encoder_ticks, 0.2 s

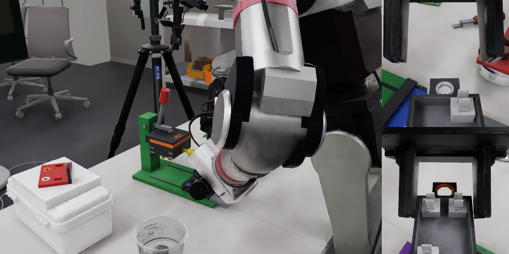R joints -46 -38 57 -85 77 -60 -5, 192 15 151, -44 69 -57, 84 54 1, 52. L joints 13 38 -36 -104 134 18 -135, 151 77 125, 49 -77 -42, -84 -54 0, 50. Camera -308 795 590, 56 -73 -39, -79 -61 0
1521,1614,2698,1082,2925,1360,1990,52,2195,2481,1638,870,3576,2250,507,50

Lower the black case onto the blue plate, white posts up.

1524,1626,2705,1089,2934,1370,1991,66,2195,2481,1638,870,3576,2250,507,38
